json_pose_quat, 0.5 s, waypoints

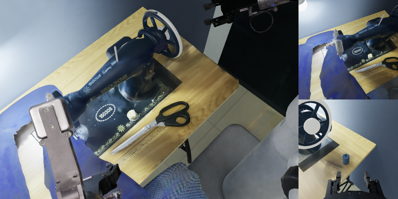R 421 -116 113, 65 60 -47, 68 -73 1, 51. L 253 432 240, 50 -23 -84, -38 -92 3, 71. Camera 93 433 783, 33 -31 -89, -69 -73 0
{"right": {"position": [0.421, -0.116, 0.113], "rotation": [0.185, -0.797, -0.316, -0.481], "gripper": 0.051}, "left": {"position": [0.253, 0.432, 0.240], "rotation": [0.067, 0.941, -0.182, 0.277], "gripper": 0.071}}

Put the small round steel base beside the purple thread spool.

{"right": {"position": [0.419, -0.117, 0.114], "rotation": [0.185, -0.798, -0.315, -0.480], "gripper": 0.052}, "left": {"position": [0.367, 0.549, 0.165], "rotation": [0.064, 0.903, -0.046, 0.423]}}
